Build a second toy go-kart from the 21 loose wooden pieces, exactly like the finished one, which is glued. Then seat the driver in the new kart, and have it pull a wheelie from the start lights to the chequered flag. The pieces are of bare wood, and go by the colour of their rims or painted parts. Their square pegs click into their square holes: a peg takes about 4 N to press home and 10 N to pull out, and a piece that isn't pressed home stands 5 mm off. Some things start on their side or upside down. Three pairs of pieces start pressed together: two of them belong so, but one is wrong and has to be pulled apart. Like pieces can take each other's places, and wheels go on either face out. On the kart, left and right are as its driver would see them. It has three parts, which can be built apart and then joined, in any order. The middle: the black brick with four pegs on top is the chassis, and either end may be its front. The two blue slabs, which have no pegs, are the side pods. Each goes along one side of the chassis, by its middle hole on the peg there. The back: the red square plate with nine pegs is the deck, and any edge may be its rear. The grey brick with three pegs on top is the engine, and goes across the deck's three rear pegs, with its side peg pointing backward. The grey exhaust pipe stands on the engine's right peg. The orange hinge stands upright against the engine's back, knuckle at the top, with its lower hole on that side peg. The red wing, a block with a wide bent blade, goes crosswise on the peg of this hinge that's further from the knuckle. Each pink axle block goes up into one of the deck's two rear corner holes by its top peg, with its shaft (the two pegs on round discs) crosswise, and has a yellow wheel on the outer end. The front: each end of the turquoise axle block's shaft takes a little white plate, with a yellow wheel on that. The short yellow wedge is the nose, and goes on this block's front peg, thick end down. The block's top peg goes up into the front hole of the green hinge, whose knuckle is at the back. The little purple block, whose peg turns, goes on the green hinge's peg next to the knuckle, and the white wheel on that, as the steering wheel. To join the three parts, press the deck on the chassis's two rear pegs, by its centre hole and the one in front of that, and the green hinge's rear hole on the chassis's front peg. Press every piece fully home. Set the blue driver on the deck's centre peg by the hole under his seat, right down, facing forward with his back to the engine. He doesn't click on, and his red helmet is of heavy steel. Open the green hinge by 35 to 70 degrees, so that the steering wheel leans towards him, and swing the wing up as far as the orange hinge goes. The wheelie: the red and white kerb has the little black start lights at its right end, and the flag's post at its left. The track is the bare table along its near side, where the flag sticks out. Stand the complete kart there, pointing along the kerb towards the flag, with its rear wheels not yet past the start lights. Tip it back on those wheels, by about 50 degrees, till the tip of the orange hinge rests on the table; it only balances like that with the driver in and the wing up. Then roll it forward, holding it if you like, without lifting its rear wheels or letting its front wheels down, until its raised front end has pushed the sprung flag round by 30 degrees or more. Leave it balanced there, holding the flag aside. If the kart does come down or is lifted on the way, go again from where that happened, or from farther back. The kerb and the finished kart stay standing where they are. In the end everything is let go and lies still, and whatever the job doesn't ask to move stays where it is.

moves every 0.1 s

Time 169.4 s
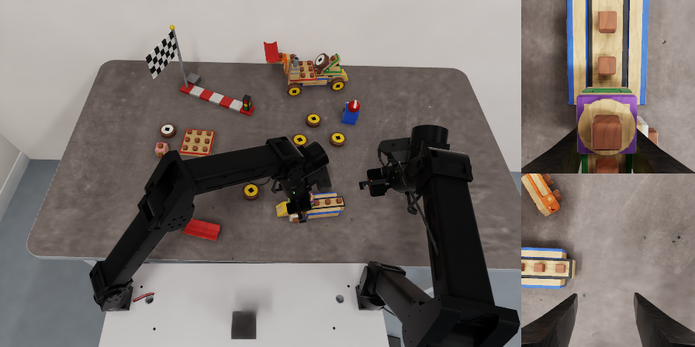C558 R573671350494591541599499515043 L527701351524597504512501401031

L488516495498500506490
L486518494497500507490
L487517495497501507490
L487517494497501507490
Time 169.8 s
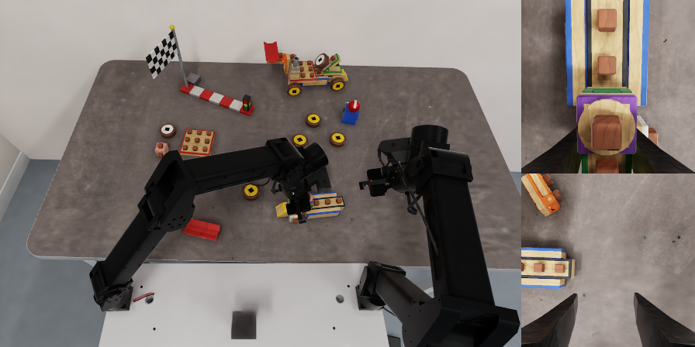C558 R573671350494591541599499515043 L527702351524597504513501401031

L495507497499501502490
L504497500500501498490
L503499500
hold
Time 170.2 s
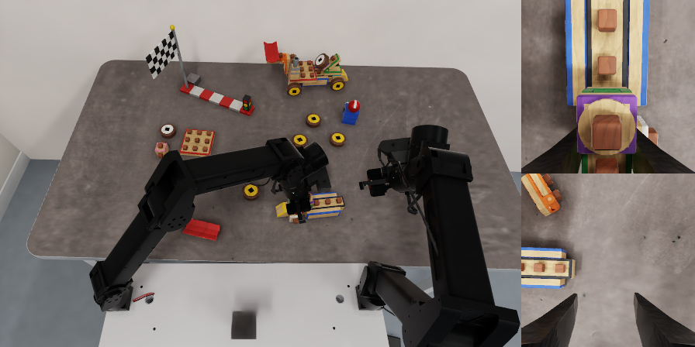C558 R573671350494591541599499515043 L527702351524597504512501401031

hold
hold
L500501499500501500514
L500501499500501500513
L500500499500500500511
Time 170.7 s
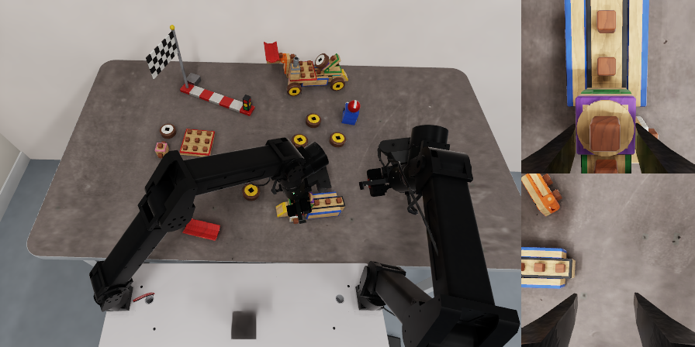C558 R573671350494591541599499515043 L527702351525597504512502401042

hold
hold
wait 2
R498499504499502501500 L497489500
R495497508498503502500 L495478499
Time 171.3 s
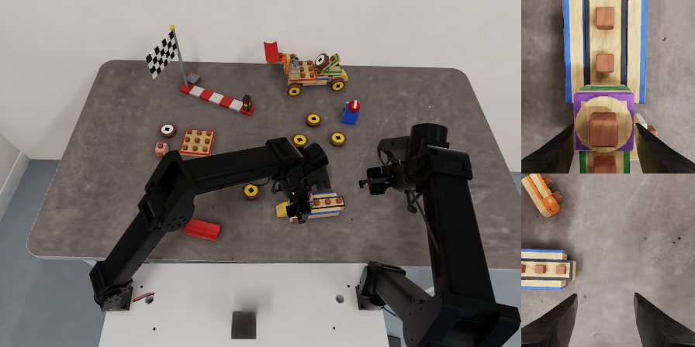C558 R572671351494591541599500515043 L526701351524597504512501401044

R493496511496506502500 L489468504500498499500
R493496512495507502500 L484464509500497499500
R494497510495507502500 L482469511500496499500
R492498511495508503500 L479475513500495500500
